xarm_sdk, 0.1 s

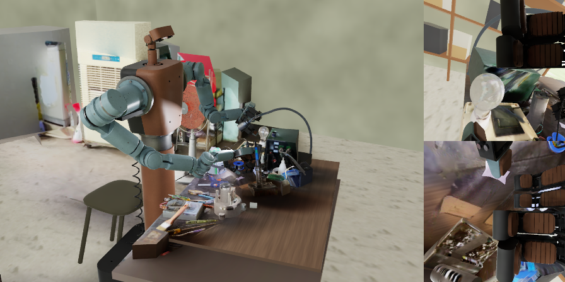R 381 128 24, 25 -19 -95, -69 -73 -3, 21, tips -72 -78 103, -72 -107 109, -50 -119 108, -14 -82 62, 5 -92 52. L 366 419 144, 80 2 -60, 32 -86 40, 147, tips -81 47 121, -118 210 87, -92 222 82, -12 82 61, 8 92 53. Camera 862 -1613 842, -32 88 -34, 94 34 0
right.set_servo_cartesian([380.8, 128.2, 23.6, -178.1, -18.3, -44.1])
right.set_gripper_position(120)
right.move_thumb(-71.7, -78.4, 102.8)
right.move_index(-72.1, -106.7, 108.6)
right.move_middle(-50.1, -118.7, 107.5)
right.move_ring(-14.2, -81.7, 61.9)
right.move_little(5.4, -91.8, 52.4)
left.set_servo_cartesian([365.7, 419.2, 143.8, 146.5, -43.7, 45.3])
left.set_gripper_position(848)
left.move_thumb(-80.9, 47.1, 120.7)
left.move_index(-118.1, 210.3, 86.7)
left.move_middle(-92.4, 222.3, 82.1)
left.move_ring(-12.1, 82.3, 61.0)
left.move_little(8.3, 91.6, 52.8)

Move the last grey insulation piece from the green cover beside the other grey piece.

right.set_servo_cartesian([382.2, 127.4, 27.3, -178.1, -19.2, -44.4])
right.set_gripper_position(152)
right.move_index(-72.7, -108.2, 109.5)
right.move_middle(-50.8, -120.3, 108.3)
right.move_ring(-14.1, -81.5, 61.5)
left.set_servo_cartesian([365.7, 421.2, 145.3, 146.4, -43.7, 45.4])
